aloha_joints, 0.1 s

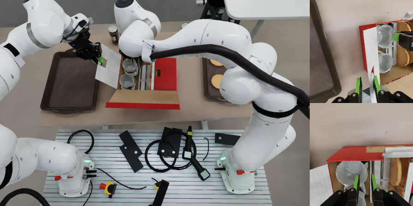R joints 29 22 22 -87 -11 110 59, 465 76 146, 0 0 -100, -8 -100 0, 27. L joints -11 -20 0 -132 -26 111 4, 418 238 220, -10 -39 -92, -7 -92 39, 25. Camera -151 -9 959, 42 0 -91, -4 -100 -1
[-0.188, -0.347, -0.007, -2.303, -0.447, 1.929, 0.071, 0.29, 0.510, 0.377, 0.380, -1.527, -0.196, 1.928, 1.034, 0.31]

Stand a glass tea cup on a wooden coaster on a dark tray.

[-0.188, -0.347, -0.007, -2.303, -0.447, 1.929, 0.071, 0.29, 0.511, 0.377, 0.380, -1.527, -0.196, 1.928, 1.033, 0.30]
